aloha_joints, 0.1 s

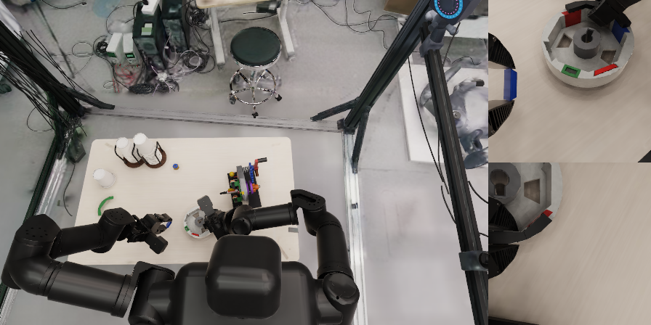R joints 121 -171 -78 -98 -107 16 -67, 320 146 18, 42 26 -87, 52 -86 0, 14. L joints 26 117 -28 -128 -10 3 -4, 274 331 60, 26 -30 -91, -72 57 -40, 34. Camera 48 -5 1288, 38 0 -93, 0 -100 -1
[0.458, 2.048, -0.481, -2.237, -0.178, 0.059, -0.076, 0.36, 2.114, -2.980, -1.353, -1.714, -1.867, 0.271, -1.164, 0.15]

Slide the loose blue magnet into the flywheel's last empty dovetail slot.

[0.493, 1.994, -0.358, -2.114, -0.038, -0.139, -0.169, 0.00, 2.114, -2.980, -1.353, -1.714, -1.867, 0.271, -1.164, 0.00]
